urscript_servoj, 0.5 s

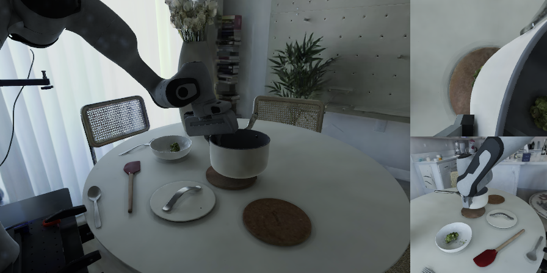R joints 43 45 -39 -104 21 145 18, 669 56 122, 14 -23 -96, 39 -88 27, 10. Camera 189 -600 484, 51 77 -38, 83 -56 -1
servoj([0.7501, 0.7880, -0.6811, -1.8141, 0.3701, 2.5390, 0.3120])
rq_move(222)

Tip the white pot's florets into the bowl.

servoj([0.7462, 0.7887, -0.6749, -1.8120, 0.3693, 2.5398, 0.3185])
rq_move(255)
